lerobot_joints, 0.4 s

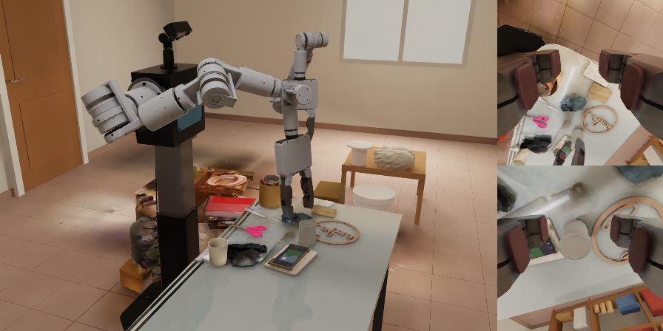R joints -150 -103 -51 53 -37 69 -109, 563 -75 116, 14 -5 -99, 49 87 2, 101. L joints -156 -79 121 -90 127 -138 21, 456 331 258, 1 0 -100, 95 32 1, 69. Camera 939 -1681 895, -32 88 -34, 94 34 0
{"right_j1.pos": -149.8, "right_j2.pos": -102.9, "right_j3.pos": -51.0, "right_j4.pos": 53.2, "right_j5.pos": -36.9, "right_j6.pos": 68.8, "right_j7.pos": -109.5, "right_grip.pos": 100, "left_j1.pos": -156.4, "left_j2.pos": -78.8, "left_j3.pos": 121.0, "left_j4.pos": -90.4, "left_j5.pos": 127.2, "left_j6.pos": -138.1, "left_j7.pos": 20.8, "left_grip.pos": 67}

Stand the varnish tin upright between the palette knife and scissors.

{"right_j1.pos": -150.8, "right_j2.pos": -103.2, "right_j3.pos": -52.0, "right_j4.pos": 50.2, "right_j5.pos": -36.7, "right_j6.pos": 70.3, "right_j7.pos": -110.8, "right_grip.pos": 100, "left_j1.pos": -156.4, "left_j2.pos": -78.8, "left_j3.pos": 121.0, "left_j4.pos": -90.4, "left_j5.pos": 127.2, "left_j6.pos": -138.1, "left_j7.pos": 20.8, "left_grip.pos": 65}
